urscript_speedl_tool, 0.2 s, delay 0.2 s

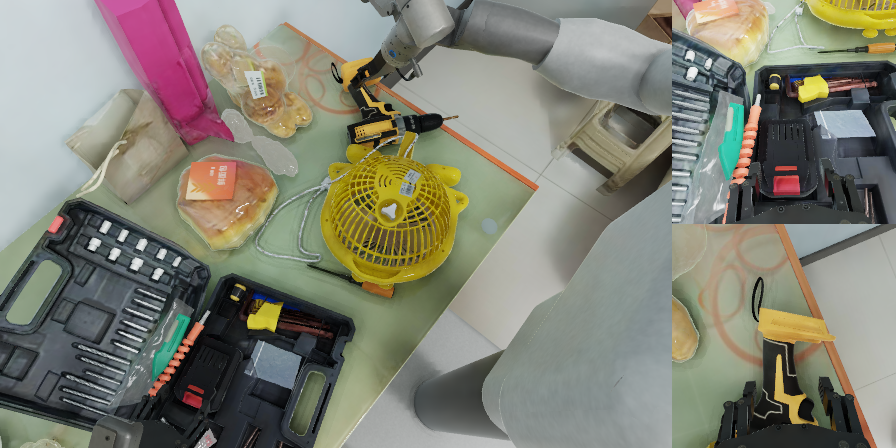R 70 661 613, -21 90 37, 87 0 49, 59. L -216 652 19, 27 55 79, 95 0 -32, 57. Camera 758, 0 91 41, 100 0 0

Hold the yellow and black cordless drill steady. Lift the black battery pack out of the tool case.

speedl(in_tool([0.002, -0.004, 0.009, -0.01, -0.04, 0.02]), a=5) # right
rq_move(50) # right
speedl(in_tool([0.002, 0.003, 0.011, -0.05, 0.00, 0.01]), a=5) # left
rq_move(54) # left
